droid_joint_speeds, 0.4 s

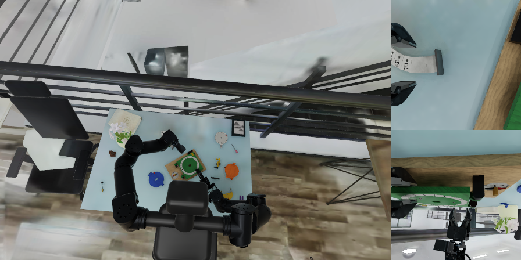R joints -17 -40 98 -98 41 43 -33, 292 -49 58, 79 56 -25, 20 15 97, 21. L joints -72 24 -119 -73 -7 24 -53, 496 186 58, 14 18 -97, -80 60 0, 56. Camera 72 -22 1427, 37 1 -93, 8 -100 2

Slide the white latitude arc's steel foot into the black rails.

[0.00, 0.00, 0.00, 0.00, 0.00, 0.00, 0.00, 0.80, 0.09, -0.07, 0.00, 0.22, 0.01, -0.10, 0.06, 0.46]
